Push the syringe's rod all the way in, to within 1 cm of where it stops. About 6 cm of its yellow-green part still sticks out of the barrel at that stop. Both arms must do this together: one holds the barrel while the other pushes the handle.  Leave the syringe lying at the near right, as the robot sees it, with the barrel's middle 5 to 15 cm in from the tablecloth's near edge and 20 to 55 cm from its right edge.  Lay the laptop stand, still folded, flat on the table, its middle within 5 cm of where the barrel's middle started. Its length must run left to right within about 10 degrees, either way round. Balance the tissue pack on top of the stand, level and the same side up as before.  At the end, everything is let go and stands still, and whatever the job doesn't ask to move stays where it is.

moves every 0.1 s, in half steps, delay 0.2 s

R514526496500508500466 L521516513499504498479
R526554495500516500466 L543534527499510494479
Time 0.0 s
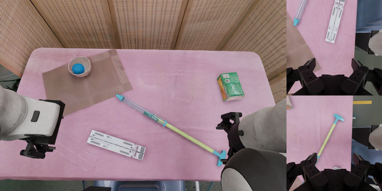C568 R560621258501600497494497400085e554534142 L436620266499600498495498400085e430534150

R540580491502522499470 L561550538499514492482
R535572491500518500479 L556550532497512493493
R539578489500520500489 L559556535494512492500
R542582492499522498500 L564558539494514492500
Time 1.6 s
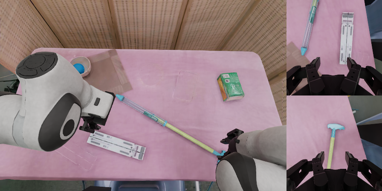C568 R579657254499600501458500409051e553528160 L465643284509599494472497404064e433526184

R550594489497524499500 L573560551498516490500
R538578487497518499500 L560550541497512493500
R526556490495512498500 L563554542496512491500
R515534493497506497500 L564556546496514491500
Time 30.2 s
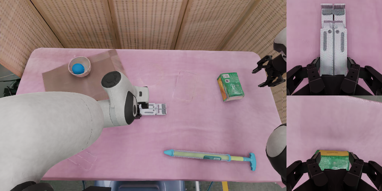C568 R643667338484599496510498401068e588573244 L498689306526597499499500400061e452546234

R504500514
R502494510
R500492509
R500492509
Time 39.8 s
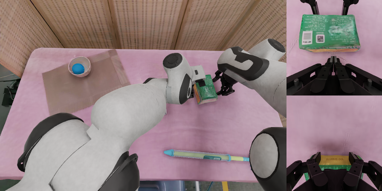C568 R599686335482598498510500401068e571562243 L568684329547588504510499400002e475575246

L539512520
L539512520
L539512520
R497500497 L537512519
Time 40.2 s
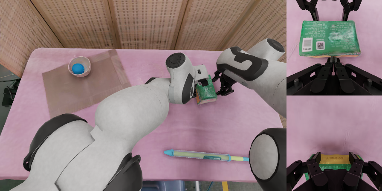C568 R600686335483599498510500401068e571561243 L571684330548588504510499401002e476577246

R494500496 L532512518
R492500497 L530510517502500495499
R489500496 L529510516502500495499
R489500496 L529510516502498495499
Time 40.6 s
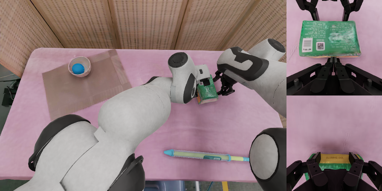C568 R600686335483599499510500400068e571561242 L572684330547588504510499401002e477578246

R489500496 L529510516502498495499
R489500496 L529508516502498495499
R489500496 L527508516502500495499
R489500496 L527508516504500494499
R489500496 L527508516504500494499
R489500496 L529508516504500494499
R485500496 L532508517504500494499
R482500495 L536508517504500494499
R482484495 L537490519503498492499
R482466493 L537470519503498492499
R475450489 L530452517503498492499
R467440486 L521434513503498492499
R455436478 L510422507502500495499
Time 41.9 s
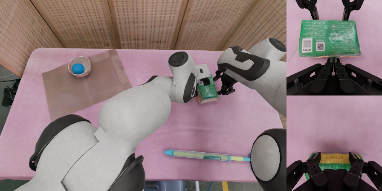C568 R600682336484599501510502401068e570559241 L572682331547588504510499401002e477576246

R446436472493498503500 L498416501502500495499
R449458470492498501500 L502434499503498492499
R456480471490498502500 L508452499503498492499
R467498471490498502500 L519470498503498492499
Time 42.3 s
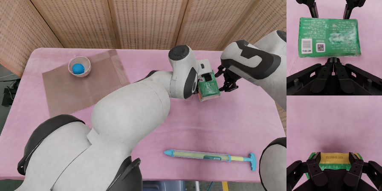C568 R597672336484599502510504401068e569554237 L569674331546589504510499400002e475572245

R474510472490498502500 L527480501503498492499
R478512475490498502500 L530482504502498490499
R479510479492498501500 L531480506504498489499
R481508482492498501500 L533478509504498489499
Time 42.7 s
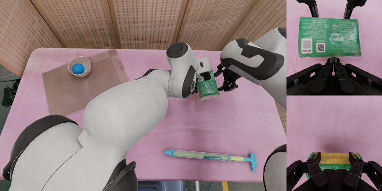C568 R596672335484599502510503401068e568552236 L568674330546589503510498401002e474570244

R481506482492498501500 L533478509504498489499
R482506484492498501500 L533476509504498489499
R482506484492498501500 L533476509504498489499
R454500475492496501500 L505468502504498489499
R426492467492496501500 L478458495504498489499
R424492466492498501500 L476456495504498489499
R410488461494498501500 L461450491506500489499
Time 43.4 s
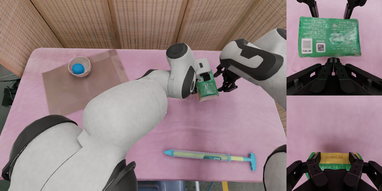C568 R593672334483599501510502400068e567552235 L565674329545589502510497401002e473568244

R404490457 L455448487508500488499
R420494459 L471454489509500485499
R414500455 L466456487509500485499
R409504453496500500500 L461458487509502485499
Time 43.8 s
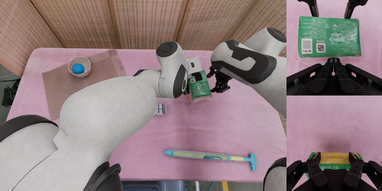C568 R581669331483599500510502400068e563548232 L553671327544590501510496401002e466560242

R413506453 L465462490509502485499
R404506453496502500500 L458464488509502485499
R400506453 L453466488511504486499
R408506456 L461468491511502486499
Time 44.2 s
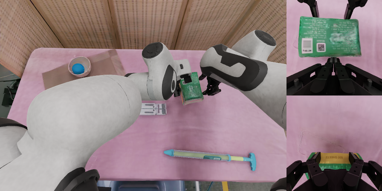C568 R570669327483598500508502400068e560544228 L542669323545590500509495400002e460553239

R403504456496502500500 L458470490511502486499
R402504456 L456470489511502486499
R410504459 L464470492511502486499
R405504459497502499500 L459470492510504489499
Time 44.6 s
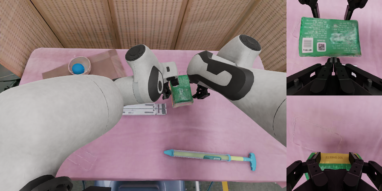C568 R559669323482598500507501400068e557542225 L531669320545589499507495400002e455549237

R401502459 L457472491510504489499
R409502462497502499500 L464472492510504489499
R404502462 L461472491510504489499
R401502461497502499500 L458472490509504490499
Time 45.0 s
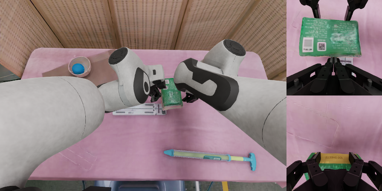C568 R547669319482598500505501400068e554540222 L518669317546589499505496400002e449544234

R409502464 L465472491508504488499
R405502464497502499500 L463472490508504488499
R401500465 L460472489508504488499
R409500468499502498500 L467474491508504488499
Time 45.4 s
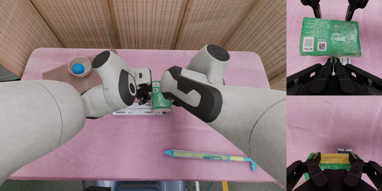C568 R535669315482598500503500400068e551538220 L506669314546589499504497400002e445541230

R405502468 L465476490506506489499
R402502467499502498500 L462476489506506489499
R408502471 L468478492507506490499
R414510475500502500500 L473486494509504490499
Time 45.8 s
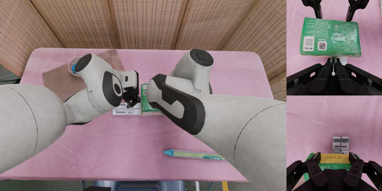C568 R523670311482598500501500400068e548538218 L494669310546589498502496400002e441538226

R426514481 L486490498509504490499
R435518483 L496494500506504489499
R449516490 L509494505506504489499
R455518496 L516496511506502489499
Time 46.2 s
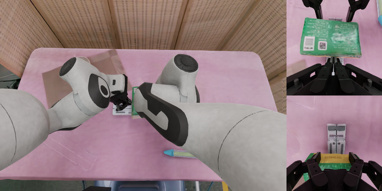C568 R514671307482598500500499400068e545537217 L485670307546589498501497400002e438536224

R459520501 L519496513507502490499
R460522503 L521498513507502490499
R460524505 L522498514507502490499
R459526505 L522500514507502490499
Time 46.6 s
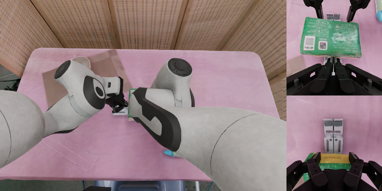C568 R511672305483598499500499400068e544538217 L481671305546589497500497400002e437536224

R459526507 L521502517507500490499
R459526507 L521504517507500490499
R463522510 L524500520507500490499
R467518510 L527498521507502492499
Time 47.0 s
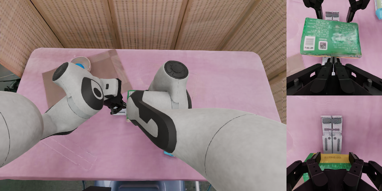C568 R509674304483599499500499400068e544538217 L480672305547588497500496400002e437536224

R470514511 L530496524507502492499
R473512512 L533496525507502492499
R473512512 L533496525507500492499
R473512512 L533496525507500492499
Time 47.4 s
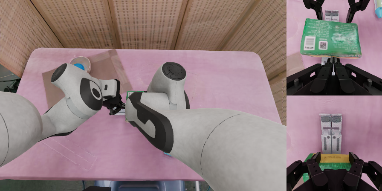C568 R508675304483599499500499400068e543539218 L479673304547588497500496400002e437536224

R473512512 L533496525507500492499
R473512512 L533496525507500492499
R473522514 L533506525507500492499
R472530517 L533514525507500492499
R472536517 L533522525507502492499
R472532517 L534520527507502492499
R473532519 L534522527507500492499
R475530522 L534522531507500492499
R476530524 L534522531507500492499
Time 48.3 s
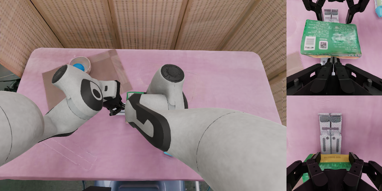C568 R508678303484599499500499400068e542540220 L479675304547588497500496400002e436537225

R477530526 L536524532507500492499
R477526526 L537520534509500491499
R477522528 L537516534509500491499
R477518528 L537510534507502492499
